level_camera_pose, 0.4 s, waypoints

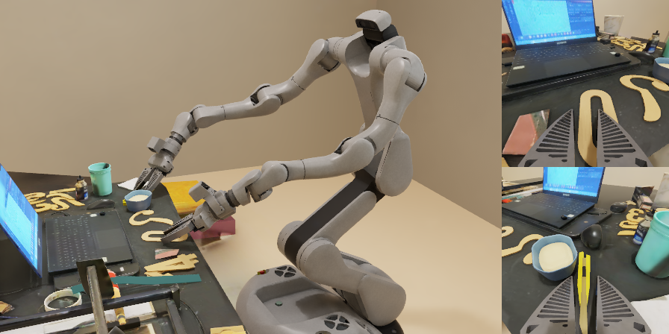R -414 803 1919, -48 63 -61, -79 0 61, 39. L -265 807 1574, -84 54 4, 5 -1 100, 39. Base. Camera 824, 0 34 94, 100 0 0
R396701730452563439421500561039 L434702644416554504505499600039 B500500500

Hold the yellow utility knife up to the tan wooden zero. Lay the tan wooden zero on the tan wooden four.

R396700730452562438421500561000 L433702644416554504505499600000
